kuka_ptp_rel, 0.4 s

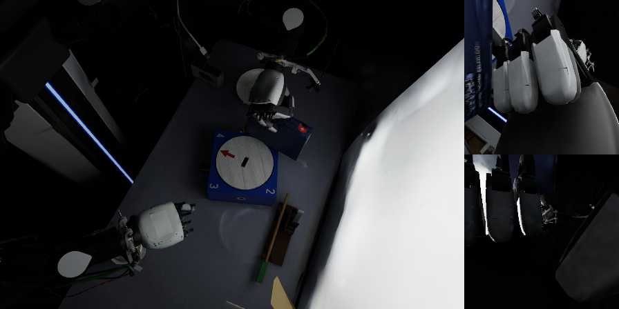R joints -23 -29 42 -60 22 7, 338 -140 189, -41 62 -67, -79 -61 -8, 94, tips 39 132 73, 43 8 80, 26 77 10, 41 75 -2, 54 74 -18. L joints -2 -56 92 111 -80 12, 489 211 233, 2 -4 -100, -14 -99 4, 35, tips 39 -100 75, 40 -39 79, 23 -72 14, 36 -75 1, 53 -72 -12. Camera 560 -223 948, -18 37 -91, 90 44 0

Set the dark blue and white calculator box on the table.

L: PTP_REL {A1 1.57, A2 -0.06, A3 6.13, A4 -1.34, A5 1.34, A6 0.58}
L: GRIP(0.0)
